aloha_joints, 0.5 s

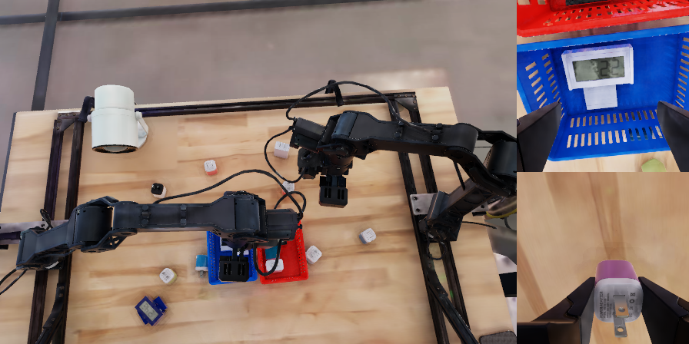R joints -28 96 63 -59 0 -18, 133 -220 67, -1 -2 -100, 98 -19 0, 29. L joints -1 139 127 -87 0 4, -9 26 78, -1 13 -99, -100 9 2, 67. Camera -152 -25 942, 33 -2 -94, -8 -100 0
[-0.015, 2.429, 2.224, -1.510, 0.007, 0.077, 0.85, -0.492, 1.679, 1.097, -1.026, 0.008, -0.307, 0.36]

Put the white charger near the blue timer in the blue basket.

[-0.072, 2.116, 1.777, -1.341, 0.011, 0.277, 0.62, -0.267, 1.691, 1.239, -1.146, 0.003, -0.153, 0.00]
